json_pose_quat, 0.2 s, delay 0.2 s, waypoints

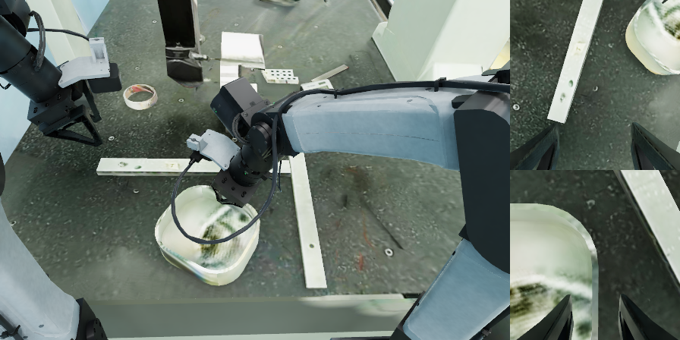R 280 44 69, 19 36 -91, 88 -47 0, 39. L 330 264 186, 9 -36 -93, -95 -30 2, 60. Camera -66 21 553, 63 -5 -77, -3 -100 4
{"right": {"position": [0.280, 0.044, 0.069], "rotation": [0.109, -0.839, -0.502, -0.180], "gripper": 0.039}, "left": {"position": [0.330, 0.264, 0.186], "rotation": [0.119, 0.793, -0.579, 0.146], "gripper": 0.060}}

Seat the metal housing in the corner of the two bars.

{"right": {"position": [0.280, 0.044, 0.043], "rotation": [0.106, -0.844, -0.496, -0.175], "gripper": 0.038}, "left": {"rotation": [0.121, 0.790, -0.583, 0.147]}}
